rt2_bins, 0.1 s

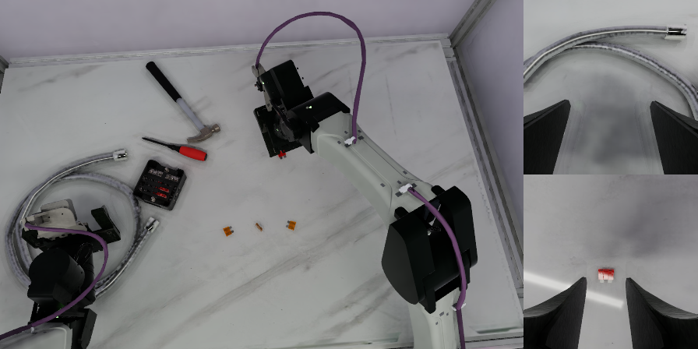R 478 -90 43, 43 15 -89, 32 -95 -1, 42. L 346 329 46, 94 23 -26, 22 -97 -8, 84. Camera 142 -10 763, 34 -4 -94, -8 -100 1

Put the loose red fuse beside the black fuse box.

0 128 128 128 128 127 128 127 128 128 128 128 128 128 0
